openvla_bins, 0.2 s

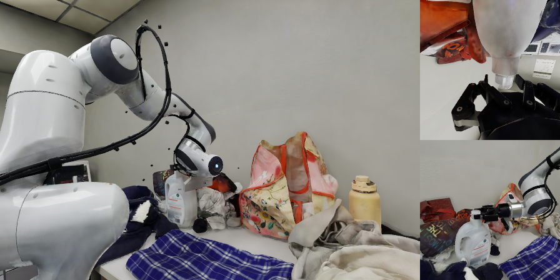R -149 126 1014, -50 10 86, -86 9 -50, 71. Camera 432, -5 -100 -2

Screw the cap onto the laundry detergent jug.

128 128 128 102 129 113 205
